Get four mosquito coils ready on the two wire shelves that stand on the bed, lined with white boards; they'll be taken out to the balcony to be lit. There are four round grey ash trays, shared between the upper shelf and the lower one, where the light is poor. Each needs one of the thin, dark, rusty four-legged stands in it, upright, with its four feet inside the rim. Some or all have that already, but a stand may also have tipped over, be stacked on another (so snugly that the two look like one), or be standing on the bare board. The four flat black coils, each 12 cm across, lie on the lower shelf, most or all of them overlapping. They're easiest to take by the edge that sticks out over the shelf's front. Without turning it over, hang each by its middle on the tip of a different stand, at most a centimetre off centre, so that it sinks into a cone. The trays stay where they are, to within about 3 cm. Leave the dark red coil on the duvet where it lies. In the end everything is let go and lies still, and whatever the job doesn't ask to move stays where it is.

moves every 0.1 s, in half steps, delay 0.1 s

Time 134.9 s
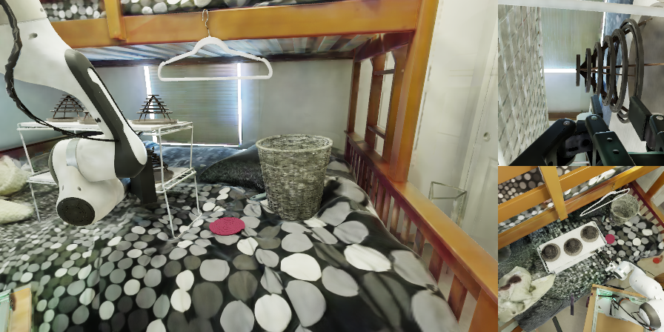C518 R410563450494505600500600495031e394452337

R497462417502500504532
R496464427502500504530
R497468438502500504521
R498470450502500504513
R499474462
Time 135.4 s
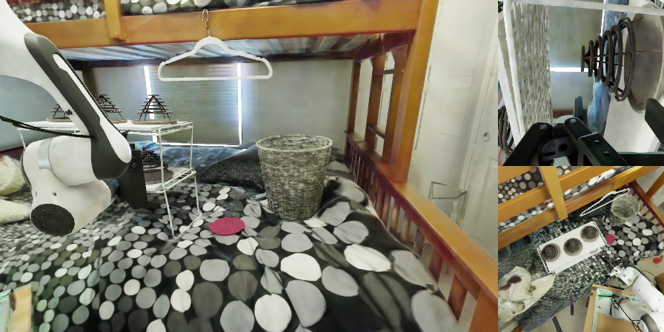C518 R409560437495505600500600495062e385448328

R501476468503498506508
R500476474503498506508
R502478474503500506507
R504480476
R502480476
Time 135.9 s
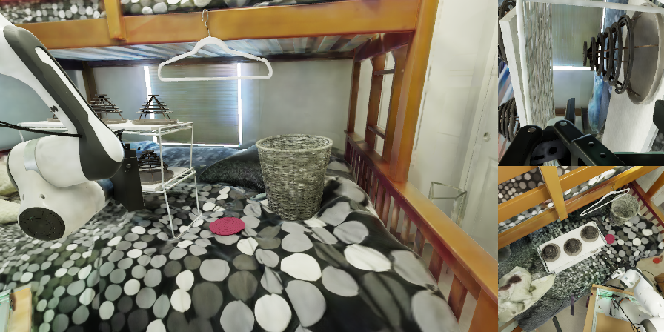C518 R409559432495505600500600495071e381447325

R504480480
R503480486
R503480492
R502482494
R502482496
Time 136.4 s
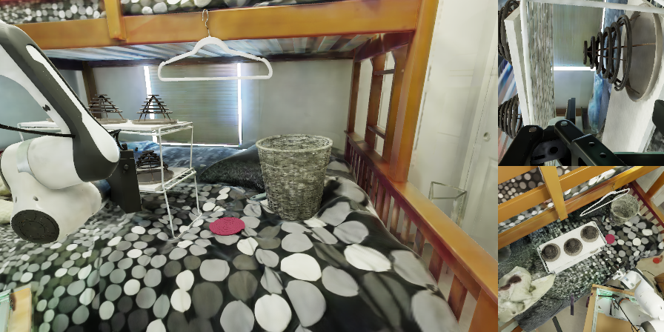C518 R409559429495505600500600495071e379447323

R502482496
R502486498
R502490498
R500494498
hold
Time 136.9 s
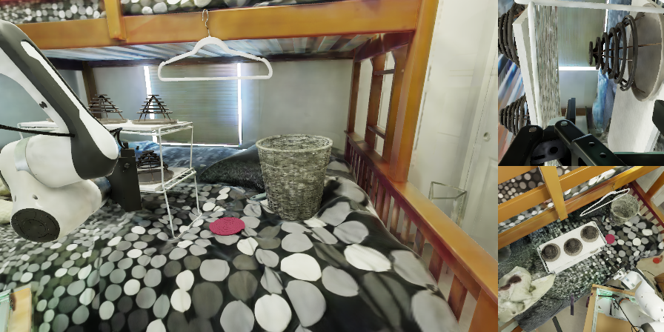C518 R410556429495504600498600496071e377447322

hold
hold
hold
hold
hold
